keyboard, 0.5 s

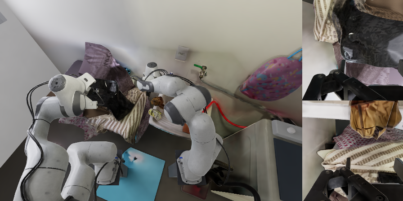R 18 1008 682, -1 100 1, -34 0 -94, 75. L -342 725 482, 2 89 46, -100 2 0, 87. Camera 1106, 2 86 51, 100 -3 0

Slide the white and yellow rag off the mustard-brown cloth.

R> d10 r1 s64 e1 z13
